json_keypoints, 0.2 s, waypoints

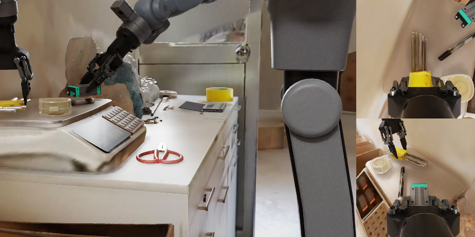R 562 176 138, 44 59 -67, 80 -60 -1, 44. L 636 389 130, 7 -24 -97, -94 -34 1, 55. Camera 94 1233 276, 20 -96 -19, -98 -21 0
{"right": {"points": [509.4, 104.8, 219.4, 536.4, 195.3, 138.7, 587.6, 156.9, 138.2]}, "left": {"points": [627.2, 417.6, 246.3, 600.6, 376.1, 130.6, 671.0, 401.6, 129.6]}}

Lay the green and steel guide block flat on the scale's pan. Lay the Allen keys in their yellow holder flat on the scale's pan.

{"right": {"points": [510.4, 107.2, 207.0, 555.6, 184.5, 126.5, 571.6, 172.5, 126.4]}, "left": {"points": [631.7, 417.0, 240.1, 626.4, 382.4, 124.1, 657.8, 393.8, 124.1]}}
